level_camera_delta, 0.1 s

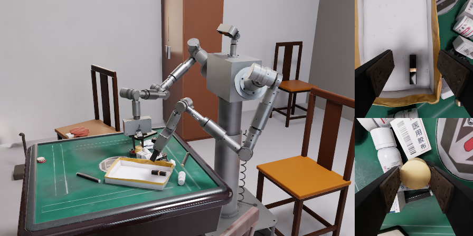R -218 802 1747, 1 100 0, -94 1 -35, 39. L -109 758 1530, -42 90 13, 28 -1 96, 57. Camera 862, 0 34 94, 100 0 0

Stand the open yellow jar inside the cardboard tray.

R502474498499507500489 L502496510501504505500
